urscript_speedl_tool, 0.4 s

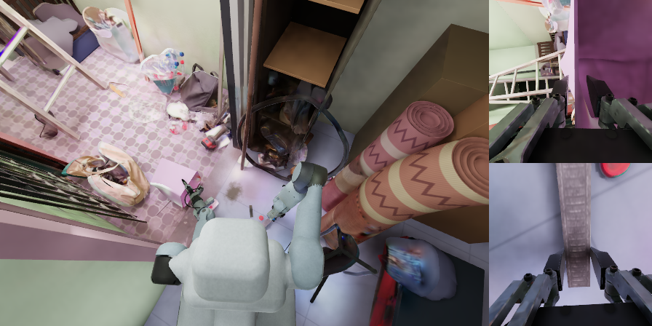R 206 1459 295, 4 100 3, -63 0 78, 32. L -406 1355 484, -61 8 79, -3 99 -12, 22. Camera 1499, 0 91 41, 100 1 0

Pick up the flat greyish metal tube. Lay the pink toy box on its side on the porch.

speedl(in_tool([-0.110, 0.078, 0.015, -0.04, 0.00, -0.71]), a=5) # right
rq_move(255) # right
speedl(in_tool([0.056, 0.046, 0.003, 0.01, 0.01, 0.01]), a=5) # left
rq_move(255) # left
